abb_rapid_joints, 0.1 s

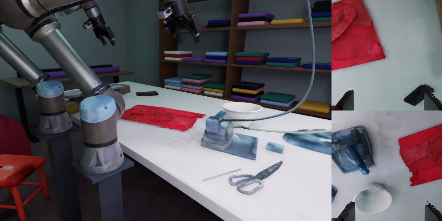R joints 45 -126 110 -97 -71 -37, 381 -300 422, 48 -2 -88, 6 100 1, 88. L joints 73 -126 113 -104 -81 -16, 378 300 414, 47 3 -88, -4 100 1, 88. Camera -328 -879 411, 68 68 -29, 71 -71 0
T_ROB_R: MoveAbsJ [45.4,-126.1,110.5,-97.2,-71.2,-36.8], vmax, fine, tool0;
T_ROB_R: g_MoveTo 87.6;
T_ROB_L: MoveAbsJ [73.4,-125.6,112.7,-104.3,-81.2,-15.6], vmax, fine, tool0;
T_ROB_L: g_MoveTo 87.6;

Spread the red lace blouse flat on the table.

T_ROB_R: MoveAbsJ [48.7,-122.7,110.1,-98.8,-72.3,-29.6], vmax, fine, tool0;
